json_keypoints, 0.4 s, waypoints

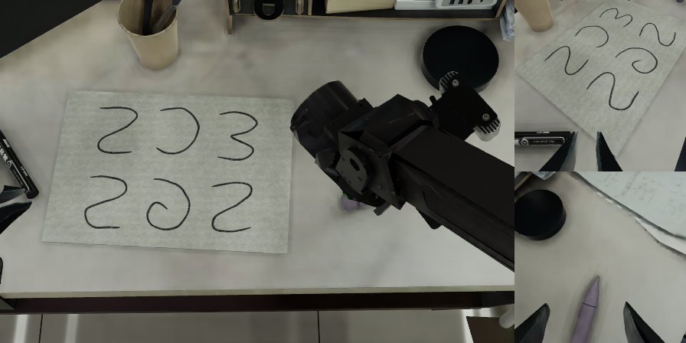R 356 -182 99, 44 -50 -75, -81 -58 -8, 61. L 323 287 69, 48 -65 -58, -82 -57 -4, 16. Camera 6 -5 853, 41 2 -91, 0 -100 -2
{"right": {"points": [303.5, -121.2, 188.0, 388.6, -158.0, 101.7, 323.2, -205.2, 95.3]}, "left": {"points": [265.0, 365.5, 138.9, 308.3, 276.7, 68.5, 337.8, 297.1, 70.1]}}

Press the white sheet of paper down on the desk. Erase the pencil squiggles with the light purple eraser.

{"right": {"points": [325.0, -113.7, 181.1, 396.3, -157.1, 86.0, 326.1, -195.4, 84.6]}, "left": {"points": [285.2, 362.6, 134.4, 315.6, 272.0, 60.7, 338.5, 283.2, 60.8]}}
